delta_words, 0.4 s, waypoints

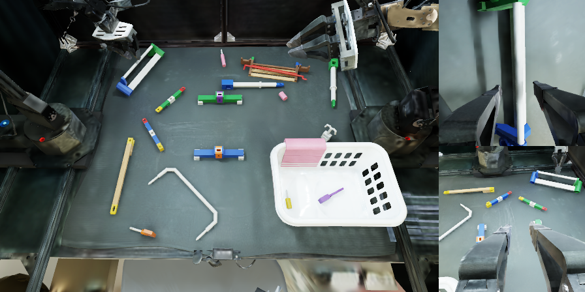R 144 372 442, -94 33 8, 8 -2 100, 17. L -296 598 684, 36 93 12, 87 -29 -40, 32. Camera 674, -2 87 50, 100 2 0

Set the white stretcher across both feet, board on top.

R tipaway 0 close 1 L right 10 down 19 cw 1 close 1
